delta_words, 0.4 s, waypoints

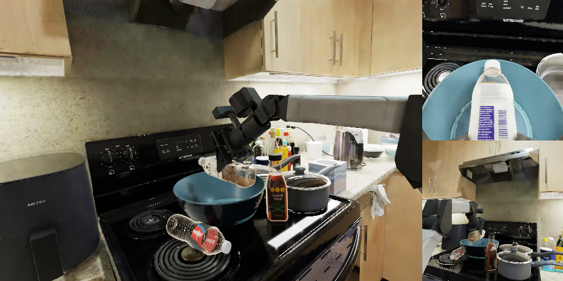R 35 177 607, -54 56 63, 76 -1 65, 57. Camera 368, -1 15 99, 100 7 0

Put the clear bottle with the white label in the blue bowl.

R left 9 down 60 away 27 tipnear 3 tipright 2 close 41
